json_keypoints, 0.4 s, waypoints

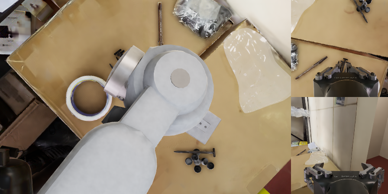R 420 -342 180, 93 26 -28, 27 -96 1, 102. L 581 104 89, 0 -3 -100, -84 54 -1, 13. Camera 593 151 720, -3 -7 -100, 2 -100 7
{"right": {"points": [309.0, -373.2, 213.8, 403.6, -283.7, 180.1, 436.5, -400.9, 180.9]}, "left": {"points": [582.0, 107.4, 209.3, 567.5, 112.8, 89.2, 595.5, 94.8, 89.6]}}

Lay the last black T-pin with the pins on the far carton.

{"left": {"points": [513.7, 69.1, 233.2, 496.0, 65.9, 113.3, 528.4, 56.5, 113.5]}}
